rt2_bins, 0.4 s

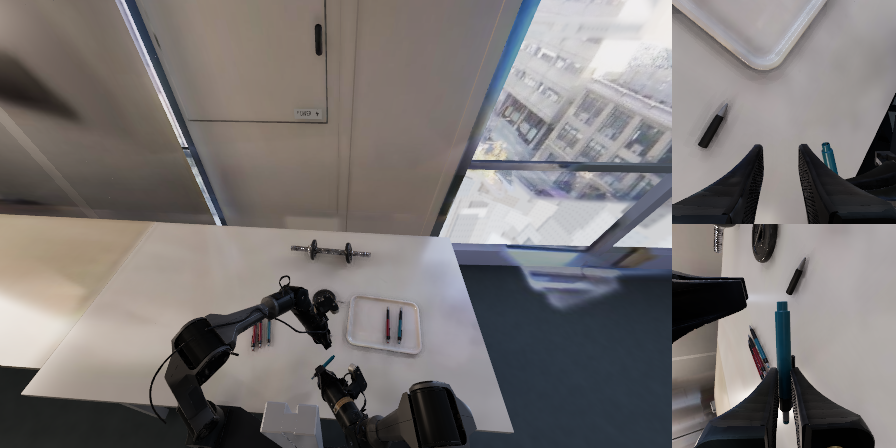R 136 9 82, 71 52 -48, -33 -37 -87, 9. L 227 3 103, -14 -39 -91, -80 -50 33, 27. Camera -100 -42 952, 71 4 -71, 6 -100 1

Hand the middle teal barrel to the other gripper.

0 128 128 128 128 128 128 255 103 134 135 123 145 155 184
